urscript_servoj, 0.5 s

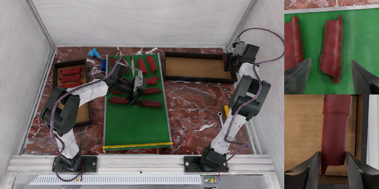R joints -25 122 93 -15 -17 -17, 521 -501 87, 75 -3 -66, -2 -100 3, 37. L joints -31 103 66 -13 51 42, 302 -9 107, -5 -88 -47, -100 5 1, 58. Camera -182 6 952, 51 -1 -86, 0 -100 1
servoj([-0.4333, 2.1207, 1.6214, -0.2610, -0.2941, -0.2930]) # right
rq_move(150) # right
servoj([-0.5407, 1.8005, 1.1522, -0.2192, 0.8970, 0.7296]) # left
rq_move(90) # left

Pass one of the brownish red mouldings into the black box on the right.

servoj([-0.4363, 2.1908, 1.5271, -0.1044, -0.2948, -0.2901]) # right
rq_move(209) # right
servoj([-0.5414, 1.8787, 1.0696, -0.0613, 0.8953, 0.7259]) # left
rq_move(91) # left
